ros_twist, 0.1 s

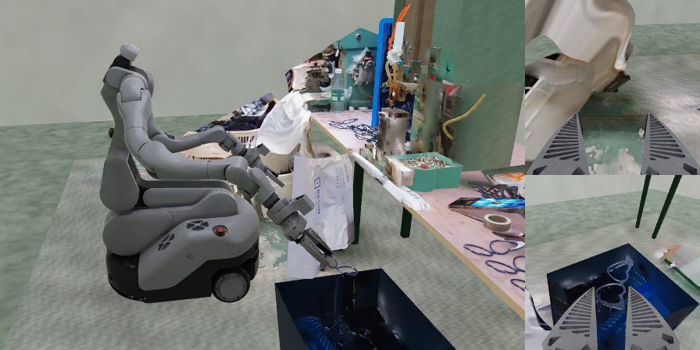R 445 -692 476, 65 -34 -68, -45 -89 1, 58. L 497 236 389, 75 2 -66, 1 -100 -2, 119. Base. Camera -4 -1977 1246, 17 92 -34, 98 -18 0

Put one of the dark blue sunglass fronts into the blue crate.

right_twist: {linear: {x: 0.022, y: -0.045, z: -0.191}, angular: {x: 0.07, y: 0.01, z: -0.19}}
right_gripper: {position: 0.054}
left_twist: {linear: {x: 0.000, y: 0.000, z: 0.000}, angular: {x: 0.00, y: 0.00, z: 0.00}}
left_gripper: {position: 0.119}
cmd_vel: {linear: {x: 0.000, y: 0.000}, angular: {z: 0.00}}
